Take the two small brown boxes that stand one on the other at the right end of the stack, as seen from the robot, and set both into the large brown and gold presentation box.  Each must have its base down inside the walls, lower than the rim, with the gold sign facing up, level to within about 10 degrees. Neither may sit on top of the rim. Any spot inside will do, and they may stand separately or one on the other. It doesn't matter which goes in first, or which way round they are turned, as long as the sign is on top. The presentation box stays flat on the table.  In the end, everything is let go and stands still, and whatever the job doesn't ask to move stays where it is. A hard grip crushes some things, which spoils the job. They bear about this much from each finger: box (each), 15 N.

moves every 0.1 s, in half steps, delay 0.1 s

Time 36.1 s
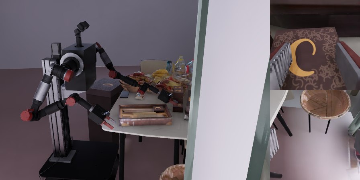C520 R466690599578562492492497400071e342672596 L588704721585547478475499403042e459654764

L502510500
L500510500
L500508500
L500510502
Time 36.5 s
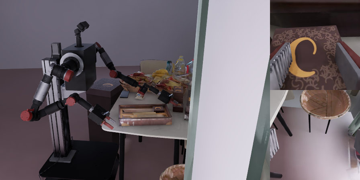C520 R466690599578562492492497400071e342672596 L588705721586547478475500403042e460653766

L500510502
L500510500
L500500500
L500500500
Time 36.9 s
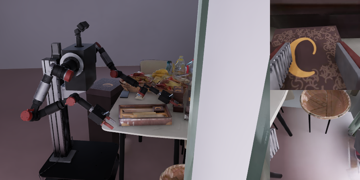C520 R466690599578562492492497400071e342672596 L589705721586546477474500403042e462653767

L498506498
L500502502
L498498502
hold
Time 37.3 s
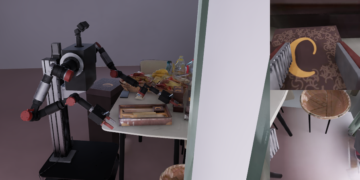C520 R466690599578562492492497400071e342672596 L589705721586546477474500403042e462653767

hold
hold
hold
L500506500
L500510500
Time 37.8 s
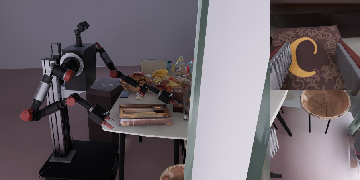C520 R466690599578562492492497400071e342672596 L589705722586546478475500403042e461653766

L502506502
L496502502500504500500
L490502503500510500500
L488504501498510502500
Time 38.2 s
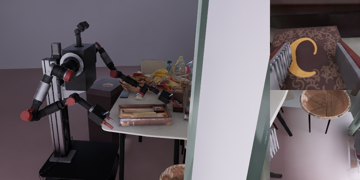C520 R466690599578562492492497400071e342672596 L589705721585546475472500404042e461654767

L490504501498508504500
L488506503498508504500
L490506501498508502500
L490504501498508502500
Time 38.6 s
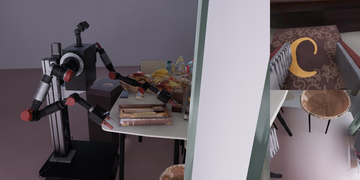C520 R466690599578562492492497400071e342672596 L587705721583546469465500407042e458658767

L490504503500510502500
L488506505500510502500
L488504505498510502500
L490504503500510502500
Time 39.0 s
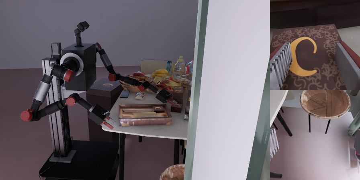C520 R466690599578562492492497400071e342672596 L584705721580547462457500410042e458661774

L492506505500508502500
L492504505500510502500
L490504505500514502500
L488504505500516502500
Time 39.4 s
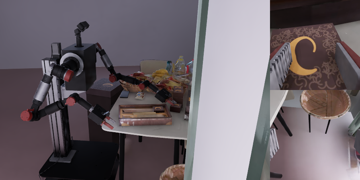C520 R466690599578562492492497400071e342672596 L583705721576547456450500413042e460663782

L491504507500516502500
L493504507500510502500
L493502507500510502500
L490504505502516502500
